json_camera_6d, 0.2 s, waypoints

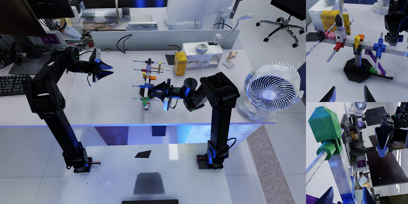R -1 -54 862, -100 -7 5, 1 -70 -72, 31. L -209 -157 840, 93 4 37, 18 82 -54, 30. Camera 835, -1 -54 -84
{"right": {"position": [-0.001, -0.054, 0.862], "rotation": [-0.079, 0.713, -0.697, 0.013, -0.698, -0.716], "gripper": 0.031}, "left": {"position": [-0.209, -0.157, 0.840], "rotation": [0.329, -0.570, -0.753, 0.184, 0.821, -0.541], "gripper": 0.030}}

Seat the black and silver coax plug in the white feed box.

{"right": {"position": [-0.002, -0.044, 0.867], "rotation": [-0.074, 0.829, -0.554, 0.034, -0.553, -0.833], "gripper": 0.033}, "left": {"position": [-0.209, -0.157, 0.840], "rotation": [0.329, -0.571, -0.752, 0.185, 0.820, -0.542], "gripper": 0.031}}
